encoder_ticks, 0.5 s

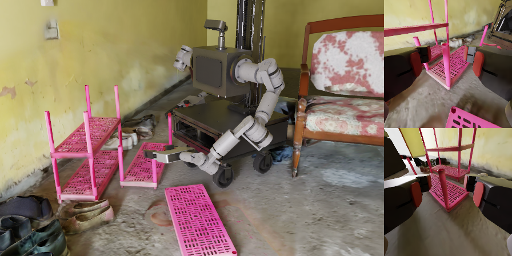R joints 31 -56 -94 -26 15 -104 29, 18 -539 252, 93 19 -30, 16 -98 -11, 106. L joints 33 68 24 -49 -13 -55 -40, 424 -43 254, 0 -96 -26, -100 2 -9, 106. Camera 1239 1547 1042, -52 -78 -34, -83 56 0
2406,1413,976,1748,2223,863,2383,106,2423,2818,2325,1490,1895,1419,1591,106

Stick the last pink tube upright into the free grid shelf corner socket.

2112,1647,1026,1547,2308,1043,2636,106,2426,2820,2327,1494,1895,1419,1590,106
